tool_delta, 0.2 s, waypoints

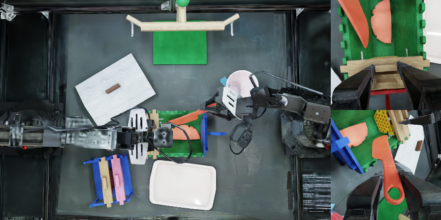R 98 738 50, -75 65 -10, -64 -68 35, 21. L -54 789 -23, 43 90 0, 0 0 -100, 33. Camera 900, -2 100 7, 100 2 0

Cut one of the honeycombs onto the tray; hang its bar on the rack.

R498493503502500502479 L500501500501499499467
